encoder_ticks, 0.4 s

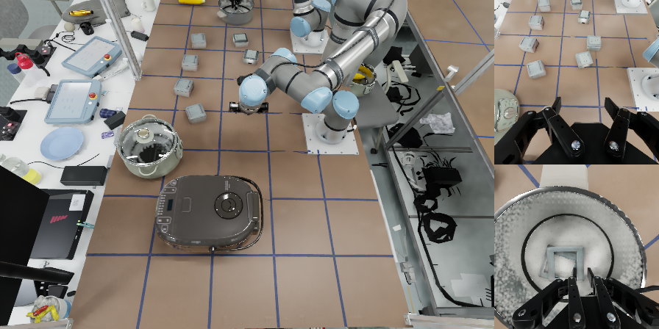R joints 47 -67 109 -133 -89 -93, 500 -654 41, 0 0 -100, 76 -65 0, 28. L joints -47 -87 -105 -99 68 137, 426 452 256, 0 -50 -87, -100 -1 0, 88. Camera 469 1124 1033, -4 -48 -87, -100 0 5
2586,1281,3288,538,1038,995,28,1512,1062,853,921,2826,3603,88

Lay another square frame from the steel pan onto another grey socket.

2587,1290,3293,527,1038,995,28,1512,1062,853,921,2826,3603,88
